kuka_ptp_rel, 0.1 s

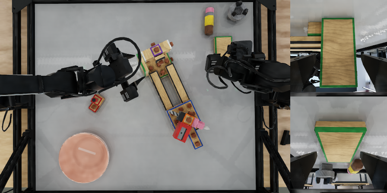R joints -19 73 21 -23 32 65, 151 -303 28, 58 2 -82, -4 100 0, 78. L joints 9 103 43 23 -14 -9, 101 25 82, 34 -75 -57, 91 41 1, 76. Camera -5 -6 716, 1 1 -100, -1 -100 -1

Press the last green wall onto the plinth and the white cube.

R: PTP_REL {A1 -0.26, A2 0.23, A3 -0.18, A4 0.56, A5 -0.09, A6 -0.22}
R: GRIP(79.0)
L: PTP_REL {A1 0.07, A2 0.62, A3 0.34, A4 0.28, A5 0.06, A6 0.05}
L: GRIP(77.4)
